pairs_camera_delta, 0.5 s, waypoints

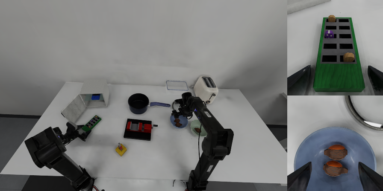R 265 154 870, -8 48 87, 98 -13 16, 62. L -419 243 860, 45 -20 87, 85 40 -35, 76. Camera 824, 3 -68 -73

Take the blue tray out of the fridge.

R: position x=+0 y=+0 z=+0 rotation rx=-0.1 ry=+0.0 rz=+0.0 grip=-1 | L: position x=-12 y=-5 z=-24 rotation rx=-0.1 ry=-1.8 rz=-1.5
